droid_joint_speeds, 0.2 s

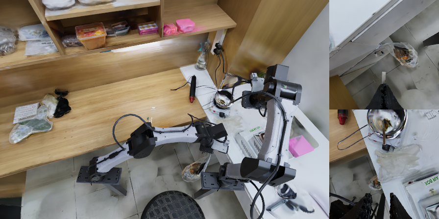R joints -14 77 99 -85 -7 -11, 271 -355 322, 46 1 -89, -2 -100 -3, 20. L joints -74 143 127 -47 0 34, 166 -258 61, 13 -42 -90, -93 26 -25, 2. Camera -176 -2 917, 55 0 -84, 4 -100 3

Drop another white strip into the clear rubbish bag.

[0.00, 0.00, 0.00, 0.00, 0.00, 0.00, 0.79, 0.00, 0.00, -0.02, 0.01, 0.00, 0.00, 1.00]
